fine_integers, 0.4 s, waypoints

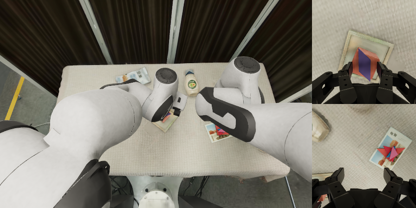R 473 -254 148, -1 0 -100, -67 -74 0, 75. L 488 -41 71, 0 0 -100, -94 33 0, 47. Camera 183 -17 866, 40 2 -92, 1 -100 -1
47303,-25412,14766,-29270,11345,108,7538,48756,-4125,7117,18141,-25627,30,4738

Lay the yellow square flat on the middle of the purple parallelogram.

47307,-25400,14769,-29275,11348,112,7481,50576,-1190,9321,18154,-25612,41,4747
